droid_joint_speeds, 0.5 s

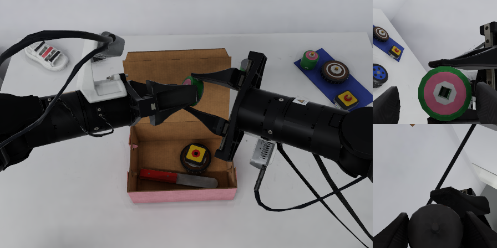R joints 33 72 -55 81 26 62, 273 -3 320, 48 84 -26, -81 32 -48, 38. L joints -22 72 -56 -86 45 46, 270 23 321, 38 -89 -23, -56 -42 71, 57. Camera 5 1 706, 49 2 -87, 1 -100 -2

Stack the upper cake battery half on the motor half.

[0.00, 0.00, 0.00, 0.00, 0.00, 0.00, 1.00, -0.04, 0.04, -0.02, -0.02, -0.04, 0.02, 0.36]
